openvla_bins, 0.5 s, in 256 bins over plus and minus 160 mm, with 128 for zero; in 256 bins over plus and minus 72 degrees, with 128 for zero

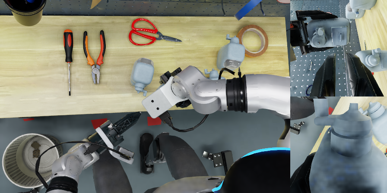R 66 -11 754, -15 10 98, -58 -81 0, 60. L -21 46 745, 79 -57 22, -20 10 98, 14. Camera 876, 18 -10 -98

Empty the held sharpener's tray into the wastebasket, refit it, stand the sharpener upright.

128 128 128 128 128 128 61 137 121 130 128 128 128 47
